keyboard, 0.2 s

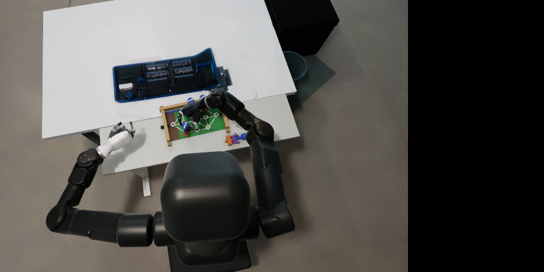R -93 1049 394, -30 62 -72, -93 -2 37, 31, tips -33 85 168, -36 139 179, -33 94 115, -52 95 113, -70 99 108. L -352 988 385, 0 26 97, 100 0 0, 35, tips 3 88 165, 5 145 178, 14 99 112, 32 102 111, 50 107 111. Camera 1151, -1 95 31, 100 1 0

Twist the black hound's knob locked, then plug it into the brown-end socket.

R> x30 L> d33 s5 i1 e4 z6
